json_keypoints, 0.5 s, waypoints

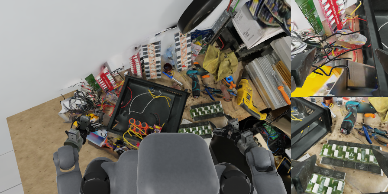R 293 -307 173, 71 36 -61, 47 -88 2, 88. L 298 338 183, 80 -20 -57, -25 -97 -2, 88. Camera 38 56 1267, 31 2 -95, 3 -100 -1
{"right": {"points": [208.4, -350.1, 246.6, 268.3, -259.9, 172.0, 318.4, -355.0, 174.6]}, "left": {"points": [202.7, 362.0, 251.5, 284.7, 286.0, 181.8, 311.8, 390.8, 183.6]}}

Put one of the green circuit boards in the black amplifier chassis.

{"right": {"points": [226.3, -358.3, 219.0, 233.8, -264.8, 130.7, 314.2, -312.8, 136.6]}}
